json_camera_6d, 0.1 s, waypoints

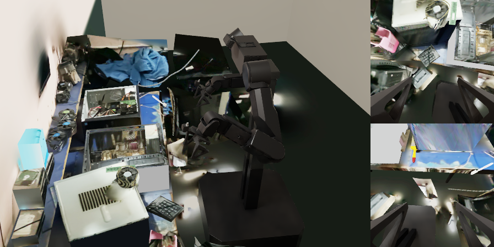R 73 -140 2258, -69 65 31, -16 -55 82, 99. L 22 116 1604, -55 77 33, -29 -54 79, 100. Base. Camera 1324, 0 -83 -56
{"right": {"position": [0.073, -0.140, 2.258], "rotation": [-0.704, -0.518, -0.486, -0.157, -0.554, 0.818], "gripper": 0.099}, "left": {"position": [0.022, 0.116, 1.604], "rotation": [-0.785, -0.337, -0.521, -0.292, -0.540, 0.789], "gripper": 0.100}, "base": [0.000, 0.000, 0.000]}

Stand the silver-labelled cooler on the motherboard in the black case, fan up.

{"right": {"position": [0.074, -0.139, 2.259], "rotation": [-0.705, -0.518, -0.486, -0.157, -0.554, 0.818], "gripper": 0.099}, "left": {"position": [0.021, 0.116, 1.603], "rotation": [-0.784, -0.337, -0.522, -0.294, -0.540, 0.789], "gripper": 0.100}, "base": [0.010, -0.001, -0.001]}
